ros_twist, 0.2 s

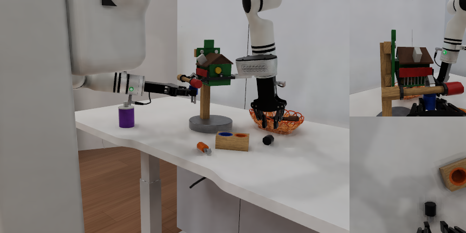R 425 -194 57, 22 -5 -97, -17 98 -9, 25. L 318 4 132, 79 -59 -15, -60 -80 0, 25. Camera -362 -607 282, 69 68 -24, 70 -71 0

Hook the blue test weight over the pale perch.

right_twist: {linear: {x: 0.000, y: 0.000, z: 0.000}, angular: {x: 0.00, y: 0.00, z: 0.00}}
right_gripper: {position: 0.025}
left_twist: {linear: {x: -0.017, y: 0.007, z: -0.005}, angular: {x: 0.00, y: 0.00, z: 0.00}}
left_gripper: {position: 0.000}
